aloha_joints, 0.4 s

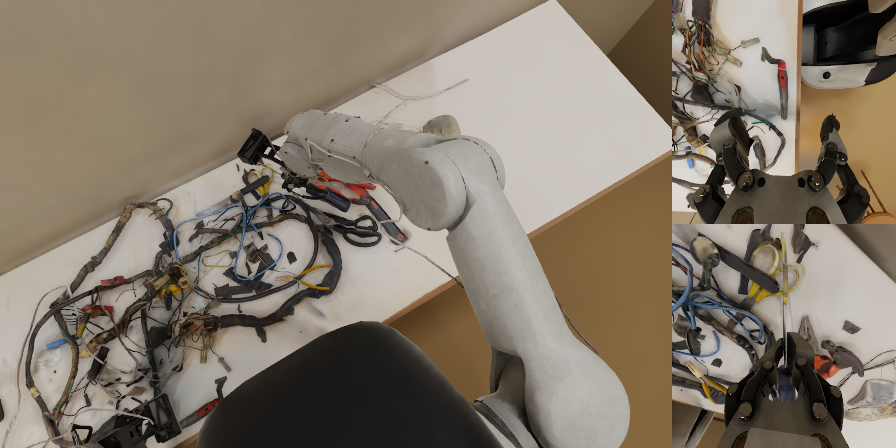R joints -157 82 110 -61 53 -7 34, 568 -171 49, 23 14 -96, 50 -87 -1, 4. L joints 36 5 -17 -126 50 -50 -22, 236 287 105, -2 -42 -91, -100 4 0, 99. Camera 170 -41 1006, 26 -16 -95, -53 -85 0
[0.637, 0.083, -0.297, -2.199, 0.864, -0.874, -0.377, 0.82, -2.742, 1.434, 1.923, -1.058, 0.919, -0.124, 0.597, 0.03]

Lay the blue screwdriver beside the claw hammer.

[0.637, 0.083, -0.297, -2.199, 0.864, -0.874, -0.377, 0.83, -2.669, 1.437, 1.909, -1.104, 0.941, -0.127, 0.619, 0.00]
